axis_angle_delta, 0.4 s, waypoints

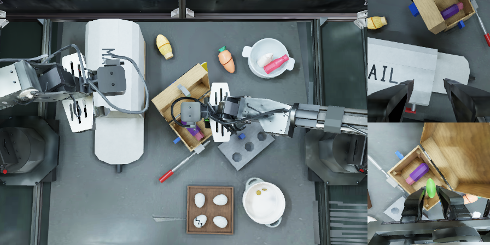R 104 -71 71, 10 33 -94, 99 2 11, 25. L 112 177 239, 4 -29 -96, -98 -18 1, 41. Camera -8 0 851, 11 -1 -99, 0 -100 1

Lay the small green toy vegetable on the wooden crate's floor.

right position: 0.1 -0.4 -3.3; rotation: 0.22 -0.97 -0.07 0.2; gripper: 1.4
left position: 0.0 0.0 0.0; gripper: 4.2
